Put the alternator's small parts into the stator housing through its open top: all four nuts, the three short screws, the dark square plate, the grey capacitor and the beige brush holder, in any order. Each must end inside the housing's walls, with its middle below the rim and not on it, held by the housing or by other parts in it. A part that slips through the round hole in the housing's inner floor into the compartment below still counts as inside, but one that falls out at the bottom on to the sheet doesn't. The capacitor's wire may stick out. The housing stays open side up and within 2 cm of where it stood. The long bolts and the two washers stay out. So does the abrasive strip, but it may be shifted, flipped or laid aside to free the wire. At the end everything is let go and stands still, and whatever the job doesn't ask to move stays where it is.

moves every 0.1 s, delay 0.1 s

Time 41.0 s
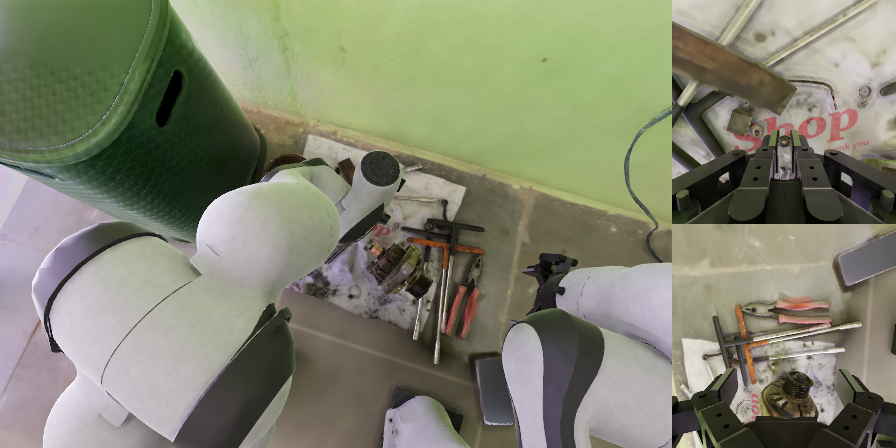C577 R583649251501600503466503406085e542569137 L520716304500600499582499443010e468570244

L499497498
hold
L502502501
L502503501
L502503502
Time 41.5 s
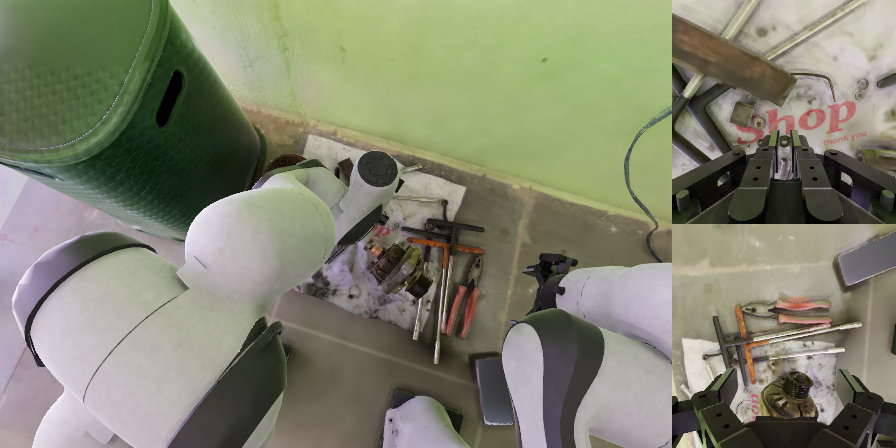C577 R583649251501600503466503406085e542569137 L519714303500600499582499443010e466569242

L502503502
L502503502
L502503502
L502503502
L502503502
L498492504500504501490
L493480507499508501490
L479468515499513503490
L465456522500517503490
L457455525501517503490
L454459524501516503490
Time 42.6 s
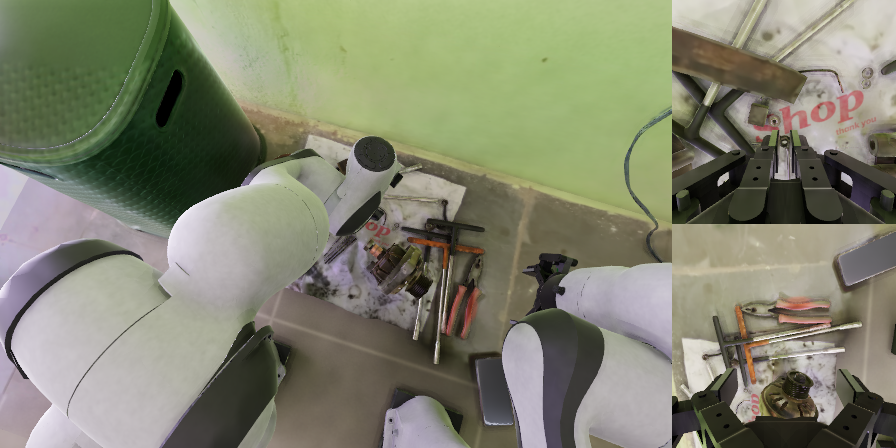C577 R583649251501600503466503406085e542569137 L514708307498600497573499431010e464567240

L455465521501514504490
L457473520501514504490
L457477520501514504490
L457479521501515504490
L454481523502515504490
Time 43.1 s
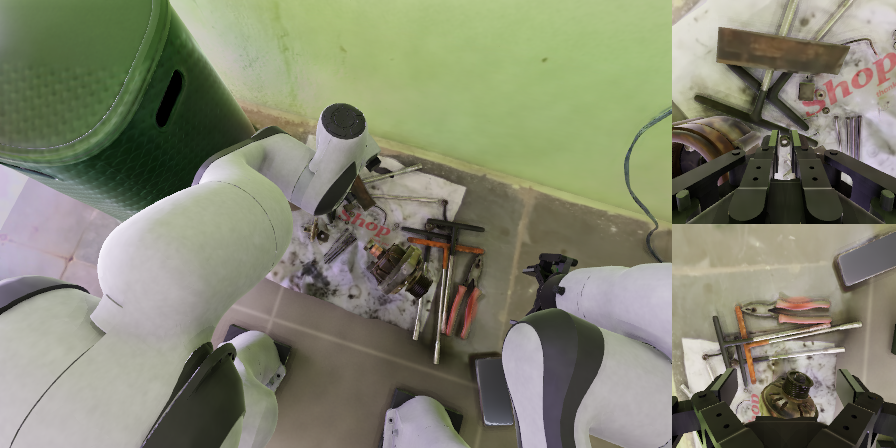C577 R583649251501600503466503406085e542569137 L499699315495600497558501418010e458564235

L452482525502515505490
L451484525502515506490
L450488525503516507490
L450492525503516507490
L453495524503515506490
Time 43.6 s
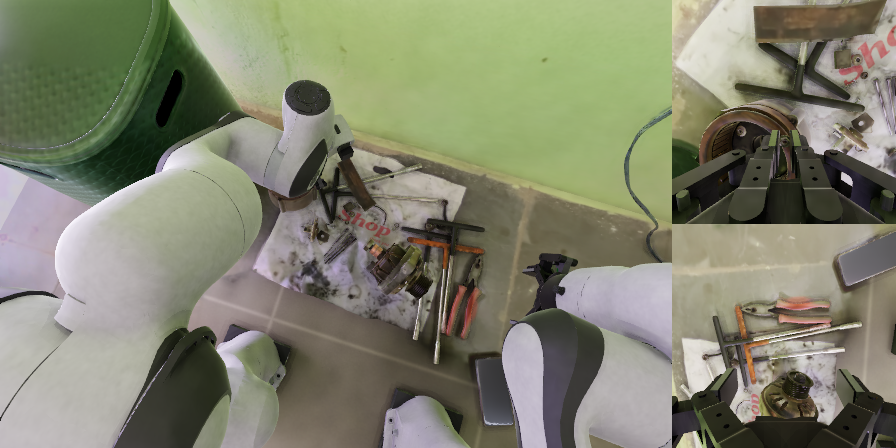C577 R583649251501600503466503406085e542569137 L483695324493600499541502409010e455564235

L460507521503515506490
L468517519503514506490
L478522516503512505490
L487526512503508504490
L492526510503506503490
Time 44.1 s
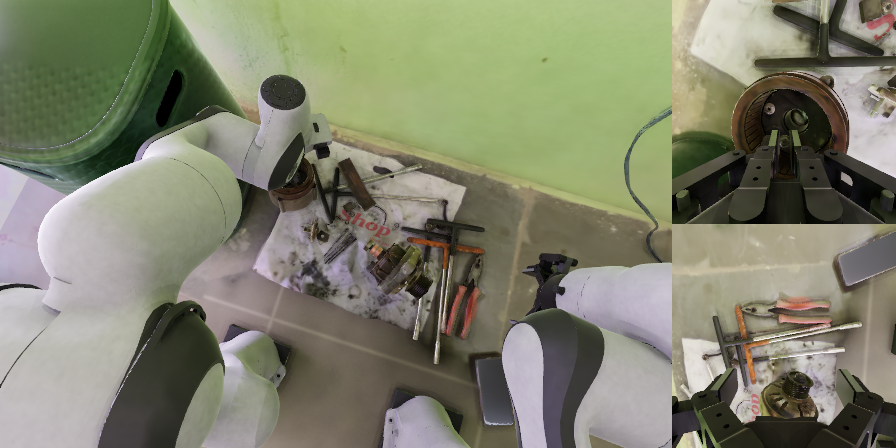C577 R583649251501600503466503406085e542569137 L472698329489599501526504404010e453565238

L493523508503504503490
L493519508503503503490
L493514507503502503490
L494511508503502503490
L494509508503501502490
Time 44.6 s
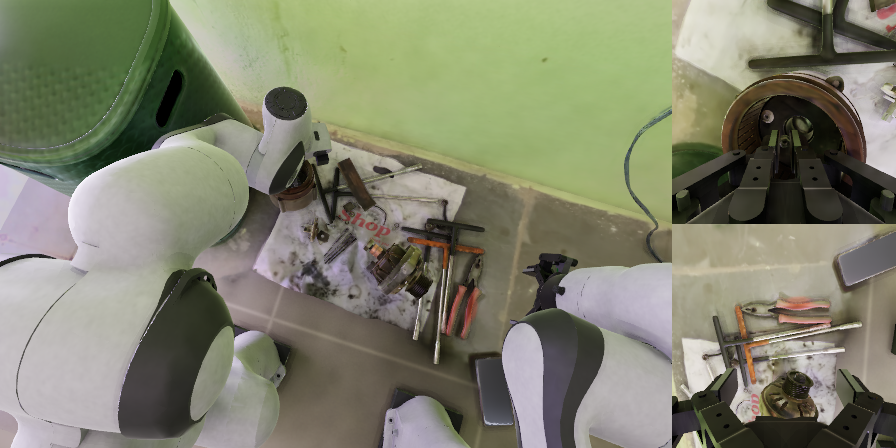C577 R583649251501600503466503406085e542569137 L471706329488599501523503403010e454567244

L495509508504501502490
L494510508504501502490
L494509508503501503490
L494507507503501503490
L495504507503500503490
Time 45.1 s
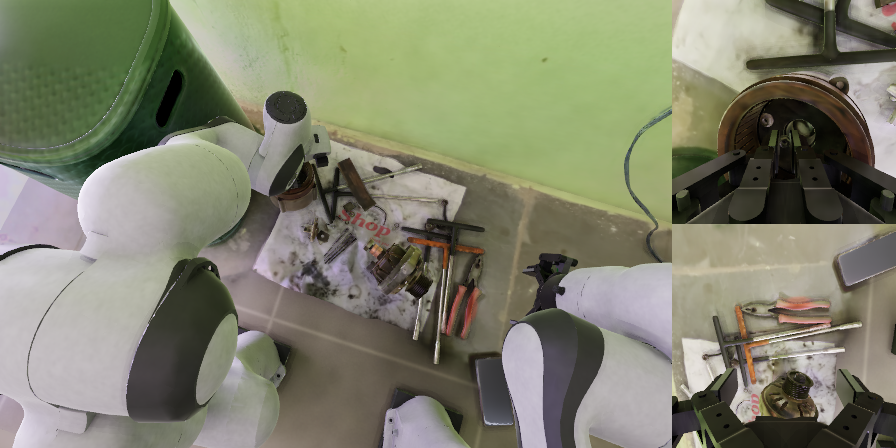C577 R583649251501600503466503406085e542569137 L471709329488599501522503403010e454568246

L496502508504500502514
L496501509504500502507
L496501508504500502507
L496502506503500502500
L498502504
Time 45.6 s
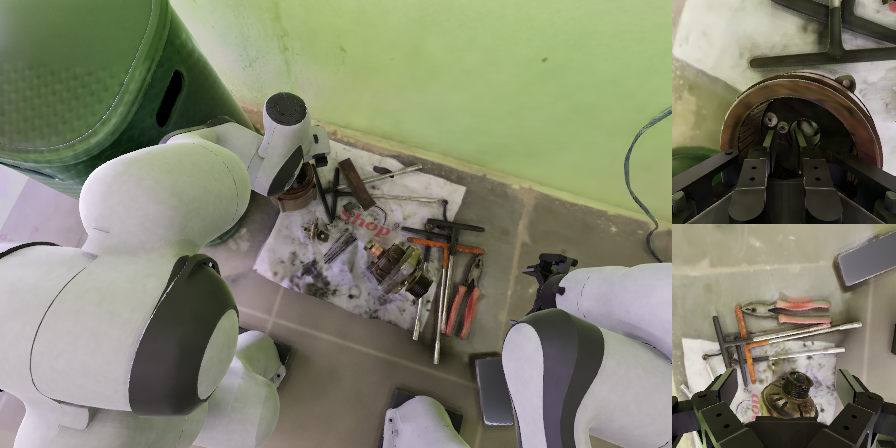C577 R583649251501600503466503406085e542569137 L470709330488599503522505403017e454569246

L499501502
L500501501
hold
hold
hold
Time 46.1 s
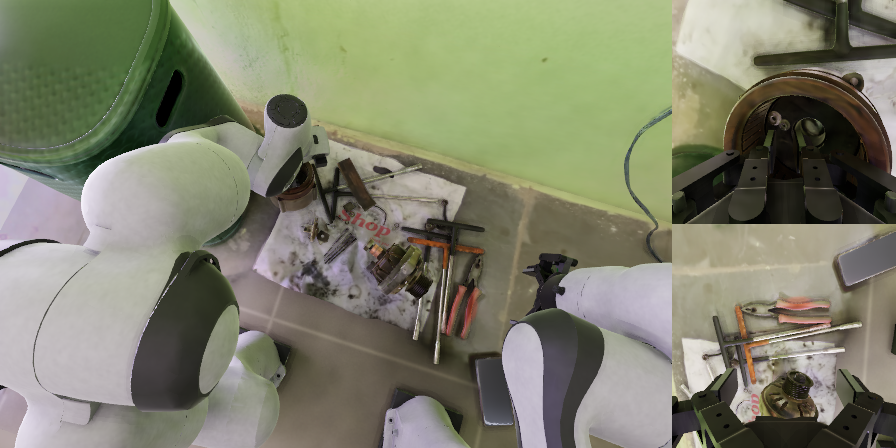C577 R583649251501600503466503406085e542569137 L469710331487599504522507403017e454569247

L501487500
L501475500
L501457496499501501500
L501442490
L505443473497503501500
L510450458497504500500
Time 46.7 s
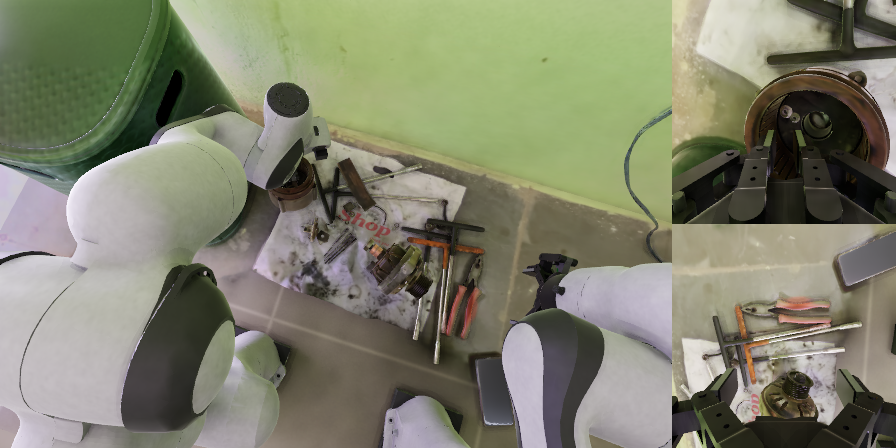C577 R583649251501600503466503406085e542569137 L469702334485599505522508403017e454567243

L512464452496505498500
L514480442495505498500
L513491437495505498500
L513496435495505498500
L513500433495504498500
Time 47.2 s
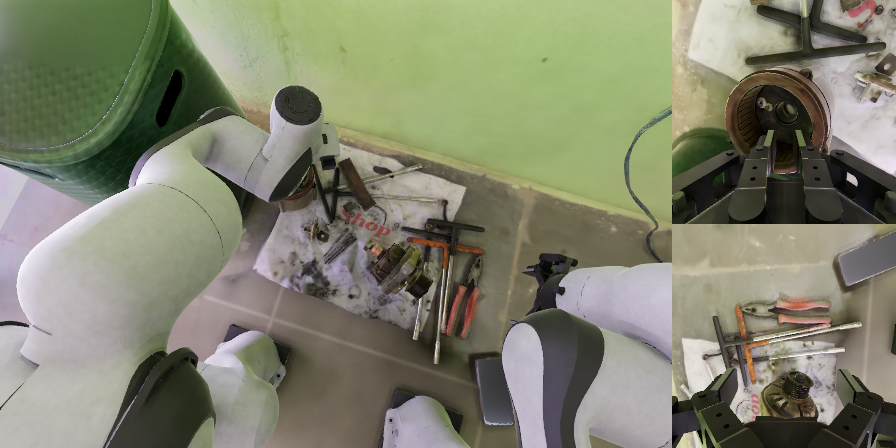C577 R583649251501600503466503406085e542569137 L474692322483598505517508402017e453562229

L513502434496504498500
L512503436497503498500
L512505438497502498500
L512508439498502498500
L512510441498502498500
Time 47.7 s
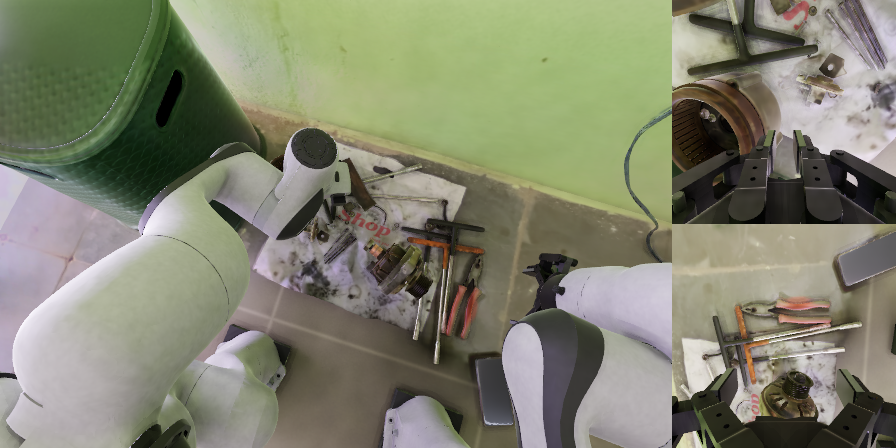C577 R583649251501600503466503406085e542569137 L479696304482598501511503401017e452561219

L512514442499502498500
L511516444499502498500
L510517446499502498500
L508521448498502498500
L507524451
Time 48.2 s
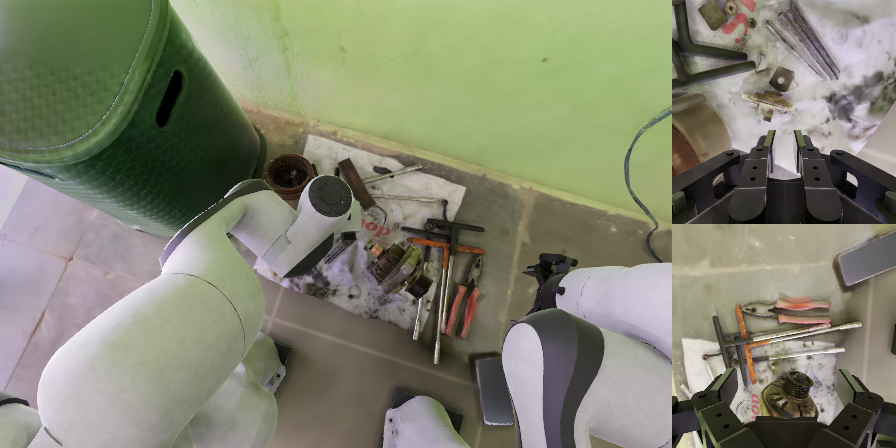C577 R583649251501600503466503406085e542569137 L484703287481598501505502400017e453560215

L506526454498501499500
L504529462498501499500
L502530471
L500530479498501500500
L498525485
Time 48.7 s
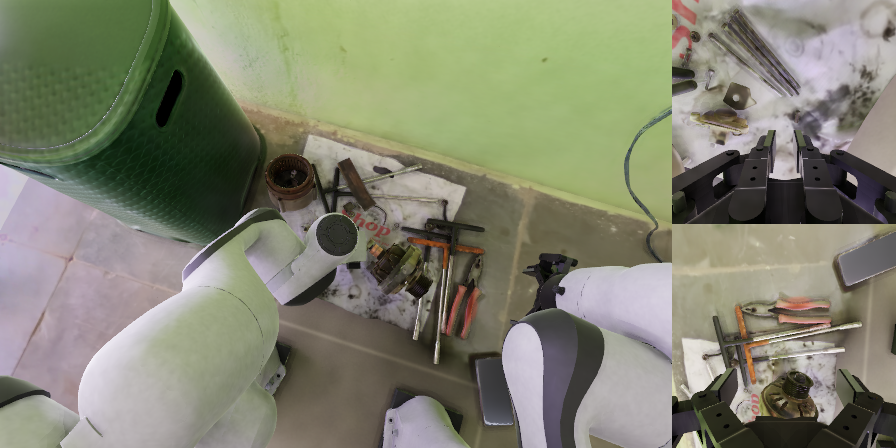C577 R583649251501600503466503406085e542569137 L487712275483598501502501400017e455561216

L497523490
L496519493
L495517496
L496514497
L497513499
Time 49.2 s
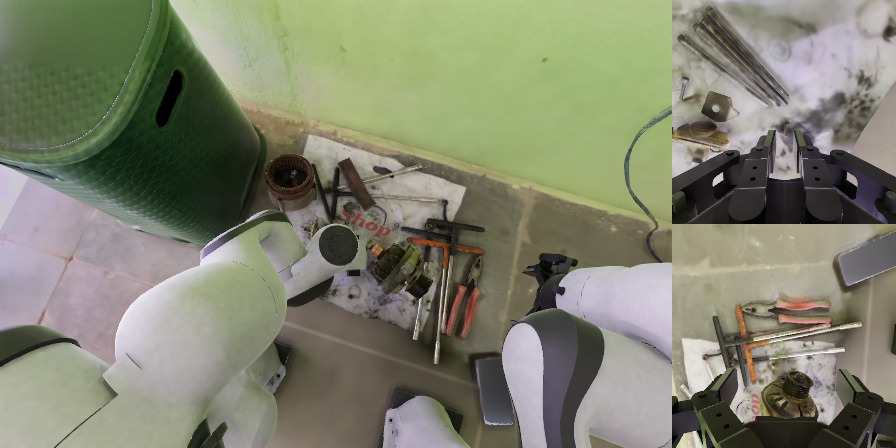C577 R583649251501600503466503406085e542569137 L488719272482598500501501400017e458562225

L498512499
L498512499
L497511499
L497509500
L496506500
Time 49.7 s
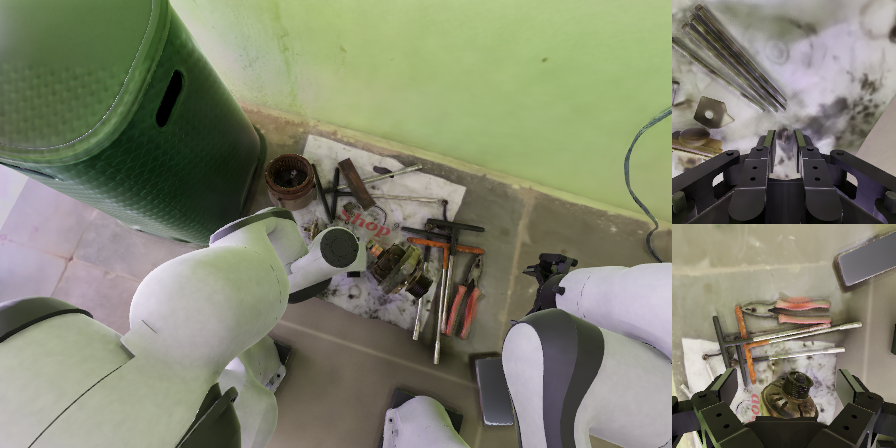C577 R583649251501600503466503406085e542569137 L488722272482598501501501400017e459563229

L496504501
L495503501
L495502501
L495502500
L497502500
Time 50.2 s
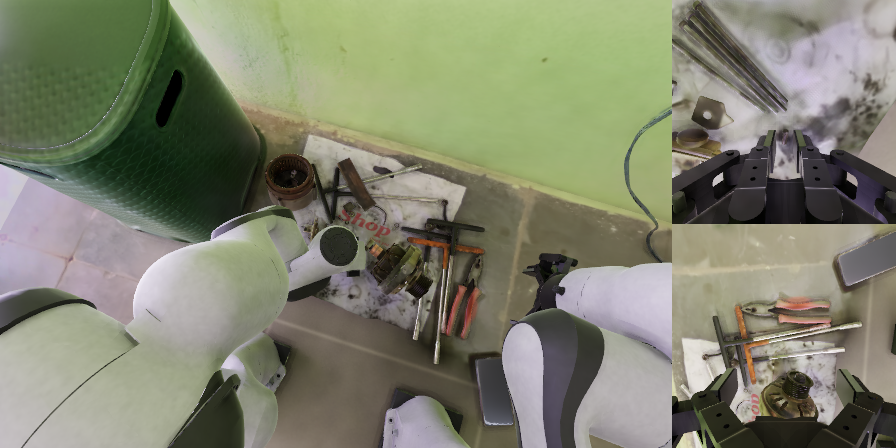C577 R583649251501600503466503406085e542569137 L487723272482598500502500400017e459564231

hold
hold
L501500498
hold
hold
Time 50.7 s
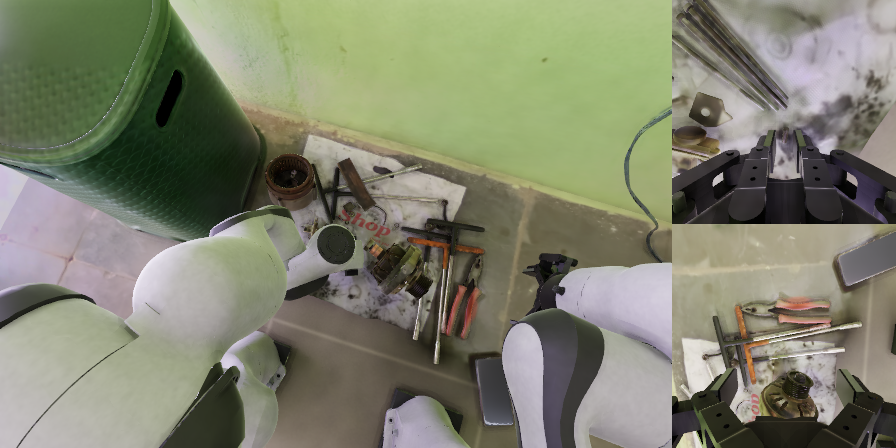C577 R583649251501600503466503406085e542569137 L487724272482598499503500400017e459564232

hold
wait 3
L499501500
L499504500
L499506500
L500508500
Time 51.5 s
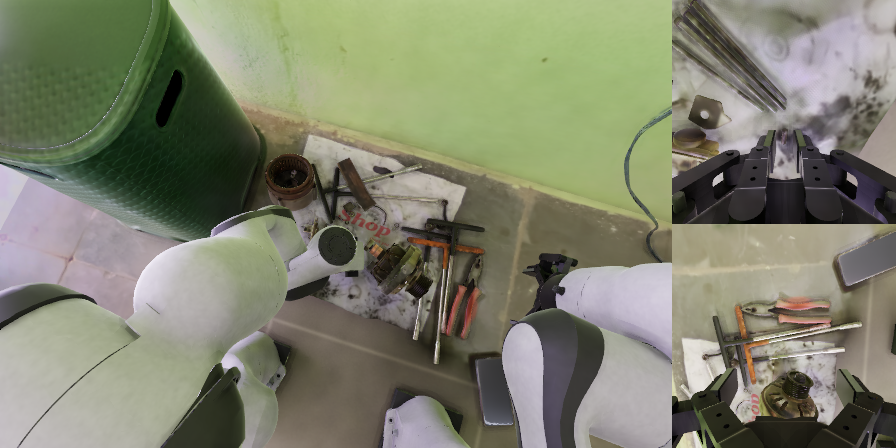C577 R583649251501600503466503406085e542569137 L487724272482598500501500400017e459564232

L500508501
L500508502
L500508503
L500507503
L500506503
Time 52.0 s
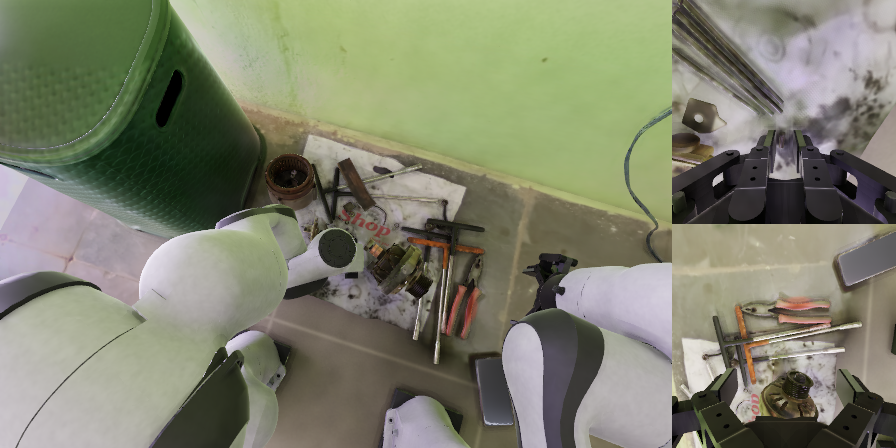C577 R583649251501600503466503406085e542569137 L487726271482598500500500400017e460565235

L500506503
L500505503
L500504503
L500503502
L501502502
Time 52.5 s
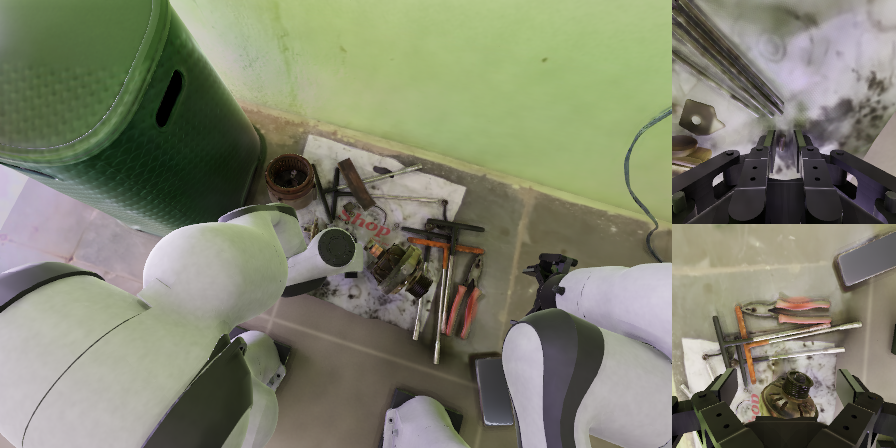C577 R583649251501600503466503406085e542569137 L487727271482598499500499400017e460565237

L501502502
L501502502
L501501501500500500483
L501500501499500500483
L500500500500500500484
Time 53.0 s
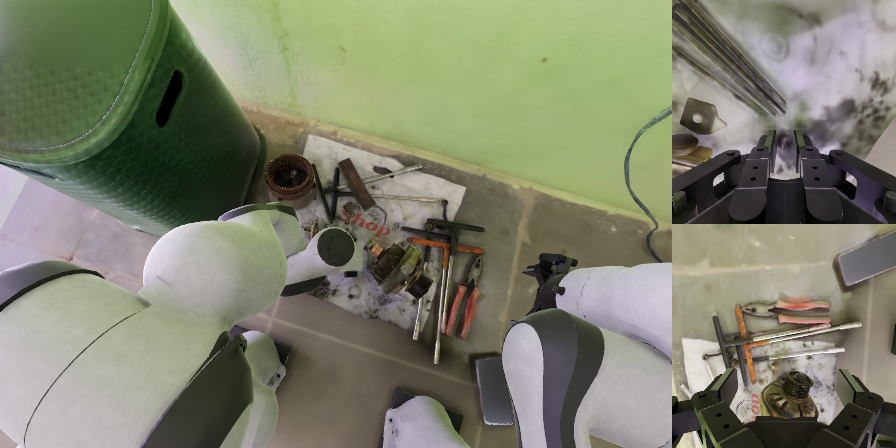C577 R583649251501600503466503406085e542569137 L487727271482598499501499400010e460566237

L500500500500500500500
L500500499500500500495
L500500498500500500495
L500500498
hold
L500499498
L500494498
L500490498
L500479498
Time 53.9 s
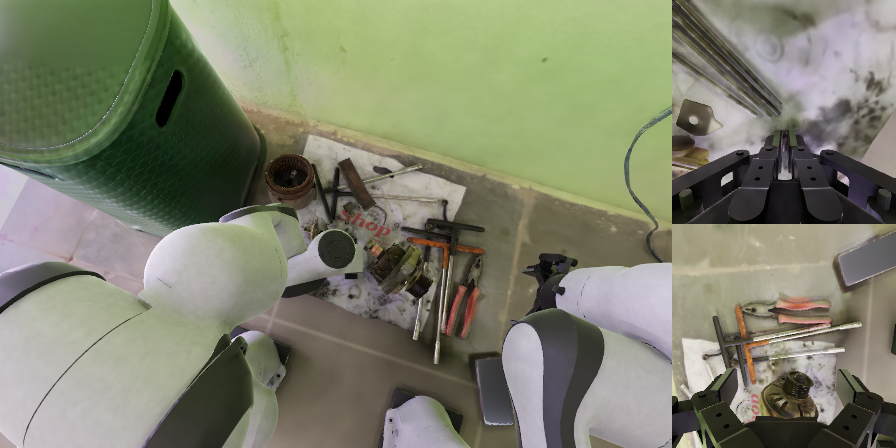C577 R583649251501600503466503406085e542569137 L487727271482598499501500400005e460565236

L499469498
L496460499
L491455498502502502495
L489462495502502502495
L490473492502502502495
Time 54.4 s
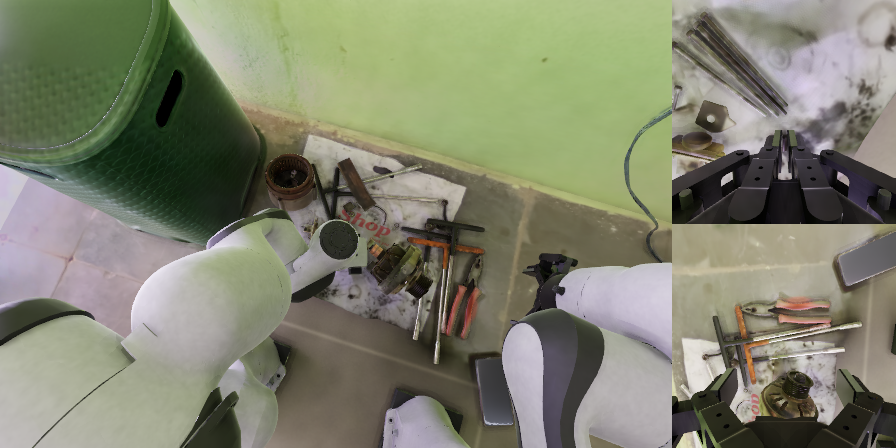C577 R583649251501600503466503406085e542569137 L489720273484599498502498400005e459563228

L491483490
L492490489
L493493489
L494493490
L495492493
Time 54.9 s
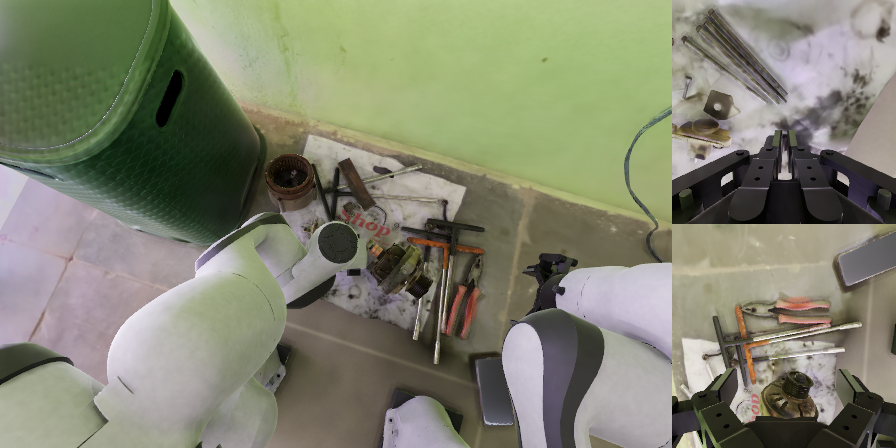C577 R583649251501600503466503406085e542569137 L488716272482598499501499400005e457561220

L497492497
L498493500
L499495501
hold
hold
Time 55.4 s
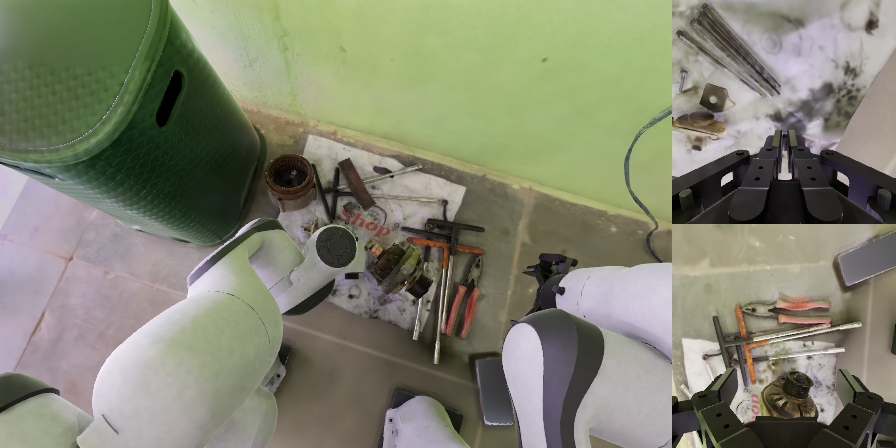C577 R583649251501600503466503406085e542569137 L486714270482598500500500400005e456561215

L501502500
L501503500
L501503500
L501503500
L501503500
L501503500
L501503500
L501503500
L500492504499501500495
L500480508499502499495
L496467524500504498495
L493454539502505498495
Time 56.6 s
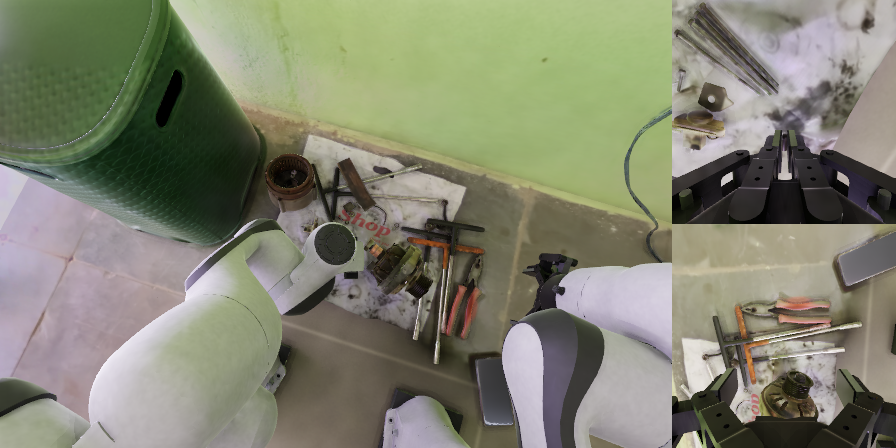C577 R583649251501600503466503406085e542569137 L486713271482598498499498400005e455560214

L489452548503505498495
L488456549503504498495
L488463545502504498495
L487470544501504498495
L485475546501504498495
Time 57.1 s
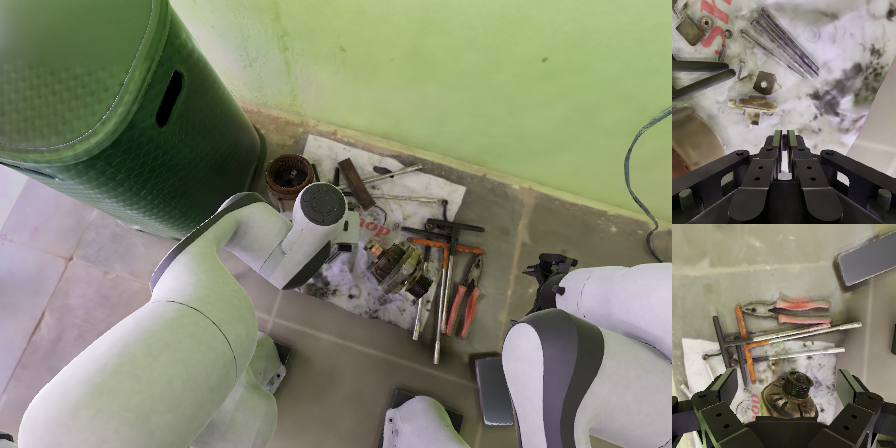C577 R583649251501600503466503406085e542569137 L484700286485599500493499400005e451560209

L485477546501503498495
L484481549500503499495
L485485550499503499495
L485489551499503499495
L485493554499504499495
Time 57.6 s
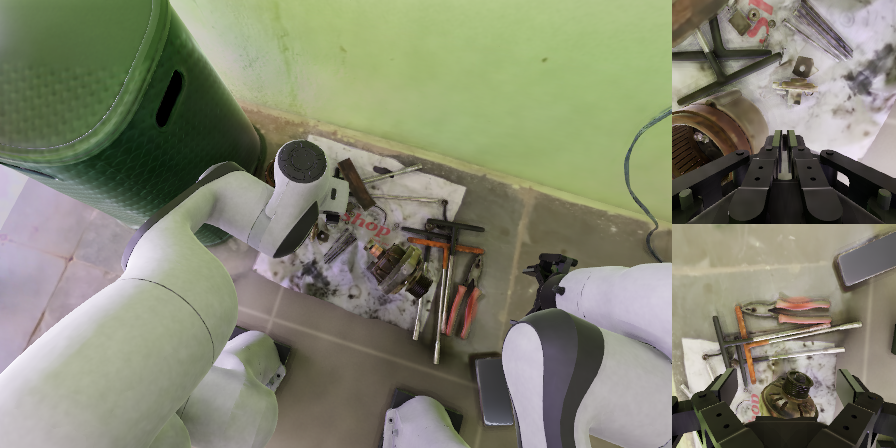C577 R583649251501600503466503406085e542569137 L479692301488599502488501401005e450560212

L485496555499504499495
L485498554499504500495
L485504554499503500495
L485508554498503499495
L485511550498503499495
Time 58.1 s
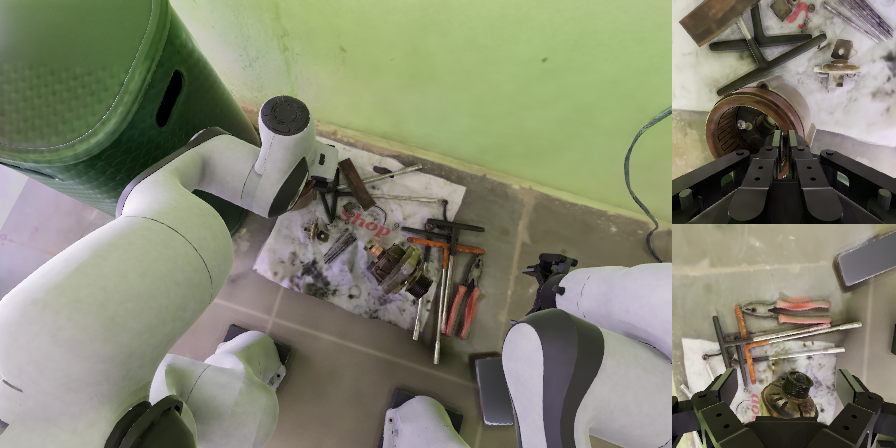C577 R583649251501600503466503406085e542569137 L475690318491600503482501402005e451561224

L487522542499503499495
L490529533499503499495
L493531526500503499495
L495529519
L495524516
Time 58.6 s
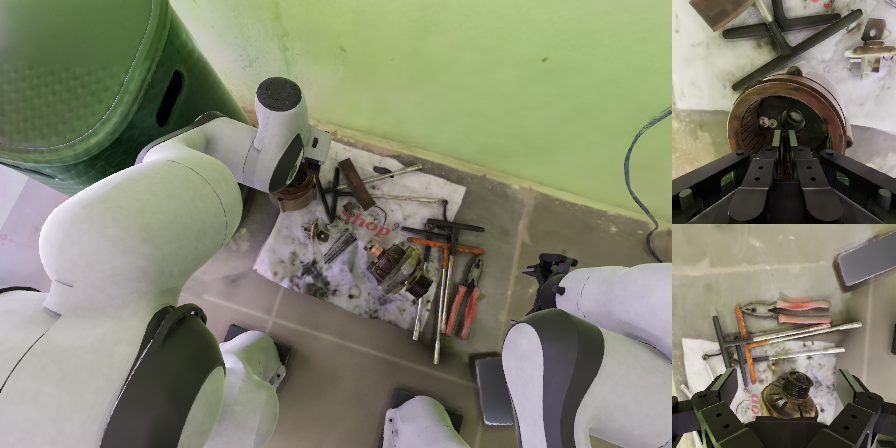C577 R583649251501600503466503406085e542569137 L472699328492600500478498403005e454565237

L495518514
L495513513
L494509513
L494508513
L494507512
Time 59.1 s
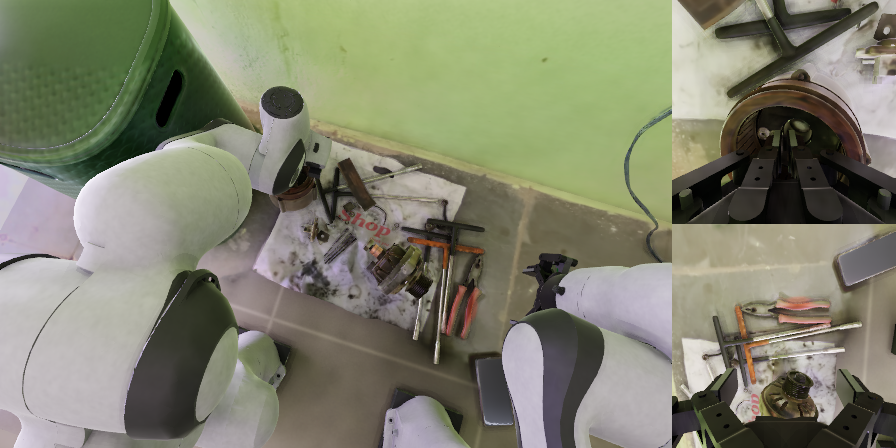C577 R583649251501600503466503406085e542569137 L473706329492600499477497403005e455567244

L494508512
L494509512
L494507512
L494504512
L494501512
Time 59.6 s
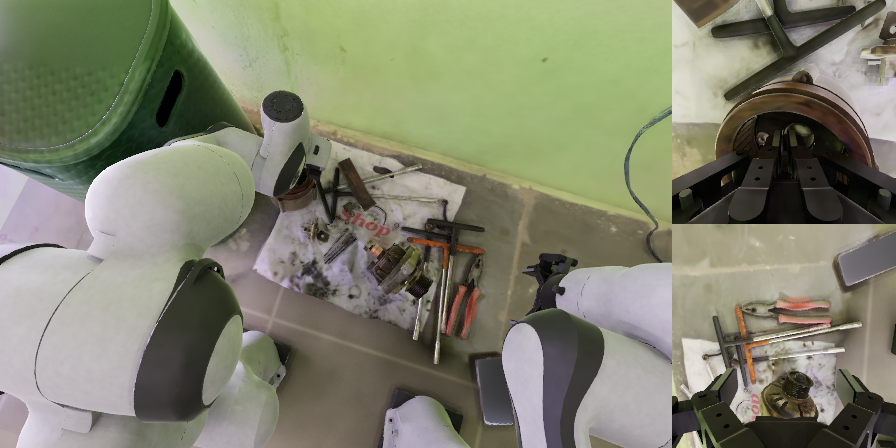C577 R583649251501600503466503406085e542569137 L473709329493600499477497403005e455568246

L494499513503500500514
L494499511503500500505
L495500507502500501505
L497501503501501501495
L498501501
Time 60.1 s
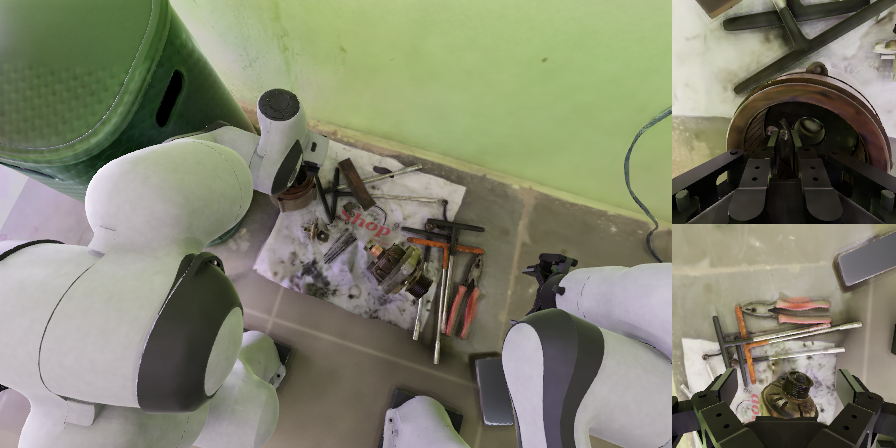C577 R583649251501600503466503406085e542569137 L472709332493600502478500402010e455569247

hold
hold
hold
hold
L500487500
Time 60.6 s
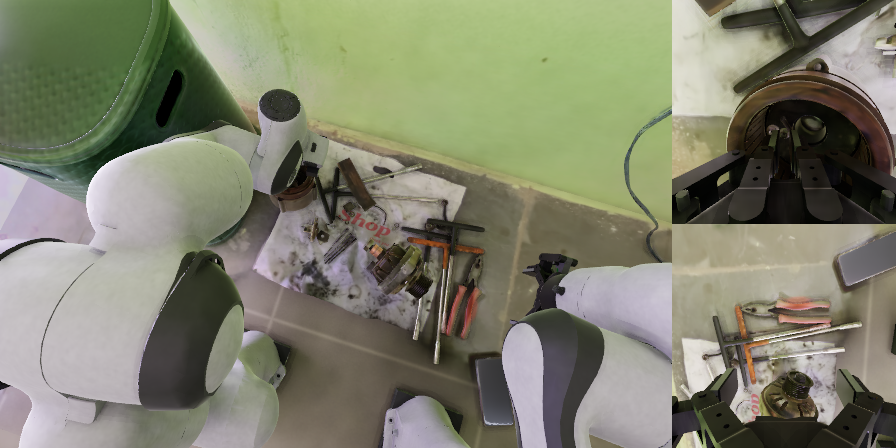C577 R583649251501600503466503406085e542569137 L471710332492600502477500403010e455569247

L500475499
L501458496499501500500
L502443489499502499500
L508443474498503499500
L515451460498504498500
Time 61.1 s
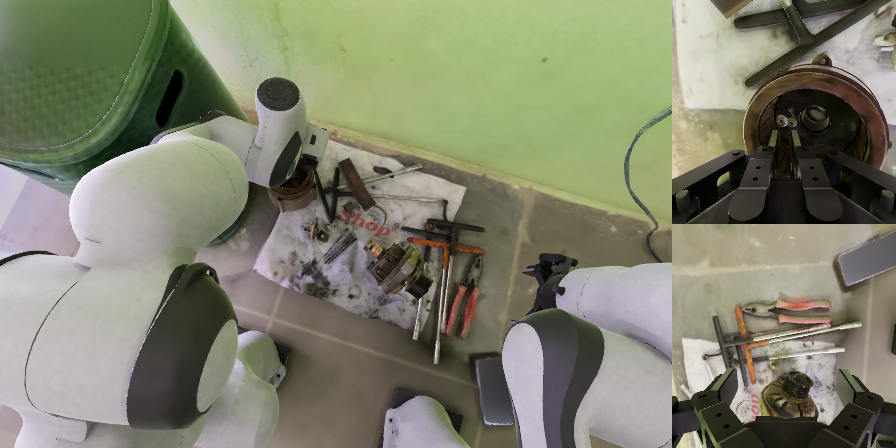C577 R583649251501600503466503406085e542569137 L471702334492600503475501403010e454567243

L518464452498504497500
L521480443497504496535
L523491438497504496535
L524497436496504496533
L524502436497504496521
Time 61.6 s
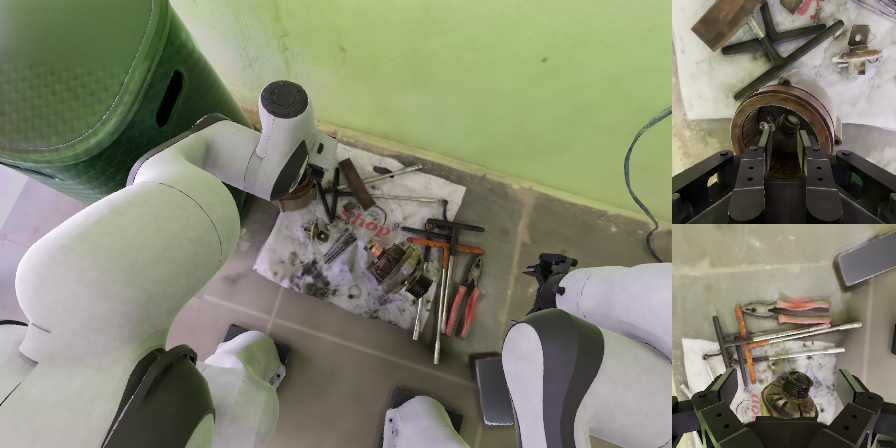C577 R583649251501600503466503406085e542569137 L476692323492600503469501405030e453562229

L524506438498504495508
L523508441499504495500
L522514444499503495500
L520518446499503495500
L519521449499503495500
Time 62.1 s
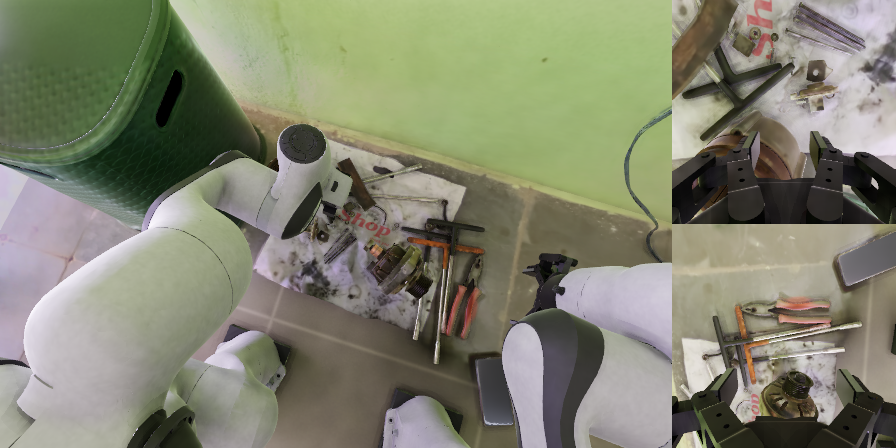C577 R583649251501600503466503406085e542569137 L484698306494600501462499407044e453561222

L517526454499503496500
L515531458499503496500
L513535463498502496500
L511538471498501497500
L508538478497501497500
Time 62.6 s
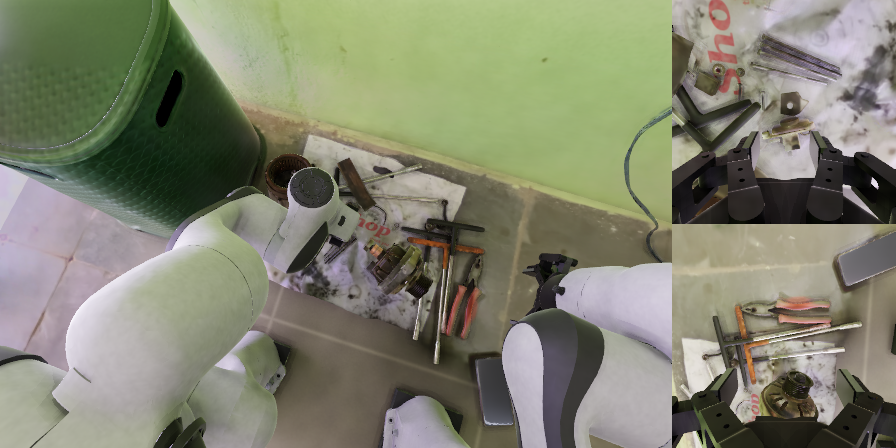C577 R583649251501600503466503406085e542569137 L489708294496600502456500410044e455561223

L507535484497500498500
L505527488498500498500
L504522491
L503517493
L502514494
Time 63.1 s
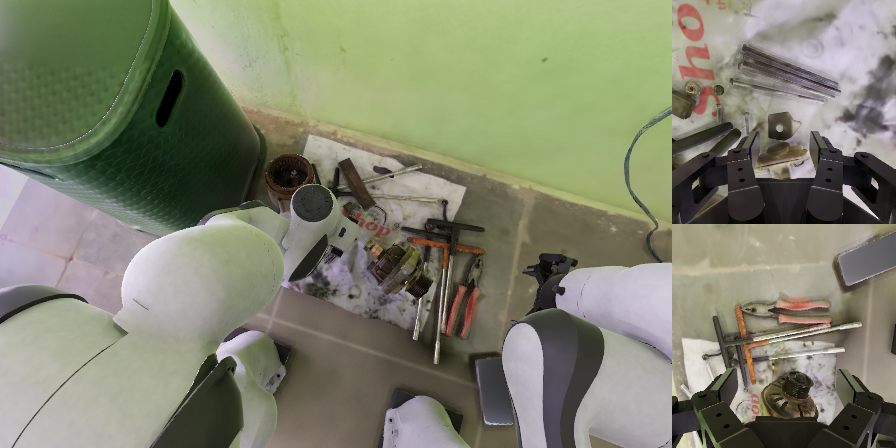C577 R583649251501600503466503406085e542569137 L491718290499600501454500411044e459564233

L502512495
L501512496
L500512497
L500513497
L501511498
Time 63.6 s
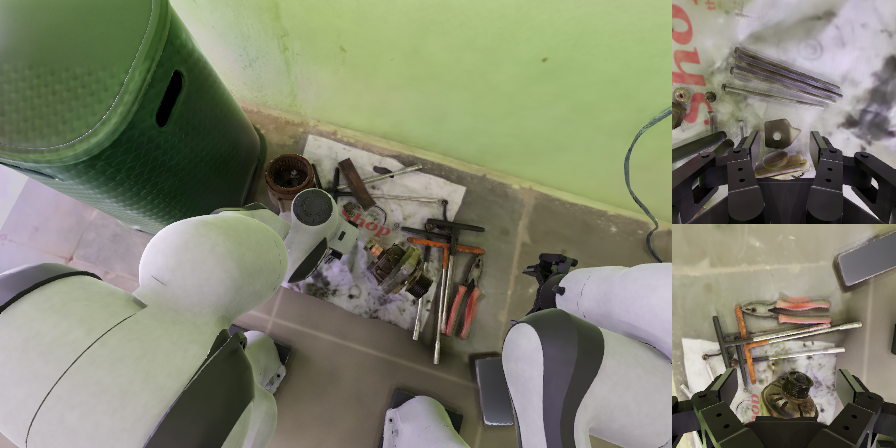C577 R583649251501600503466503406085e542569137 L491722289500600501453500412044e460566237

L502508498
L502505498
L502503498
L501502498
L501502498
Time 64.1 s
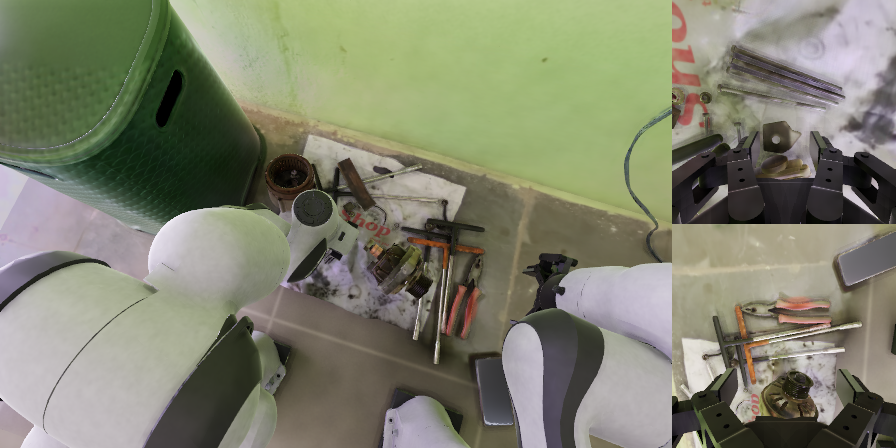C577 R583649251501600503466503406085e542569137 L491724289499600500453500412044e461567240

L501502498
hold
hold
hold
hold
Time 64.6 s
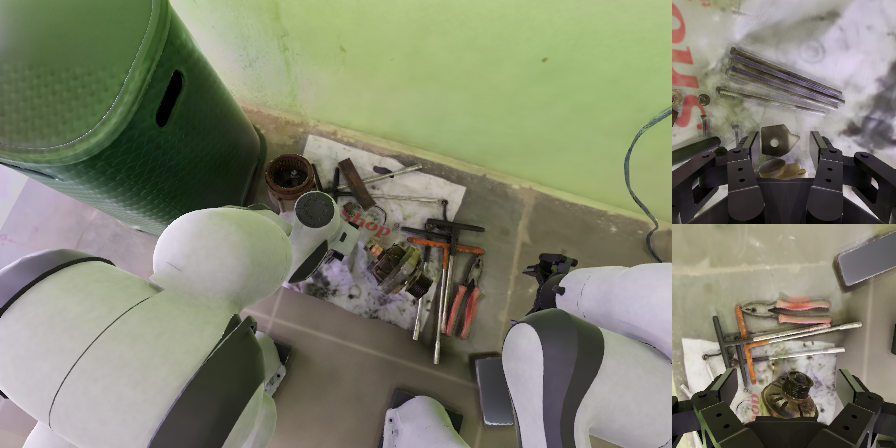C577 R583649251501600503466503406085e542569137 L492725288499600500455500411044e462567240

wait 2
L500502501
L500504502
L500506503
L500508503
L501508502
L501507502
L502506501
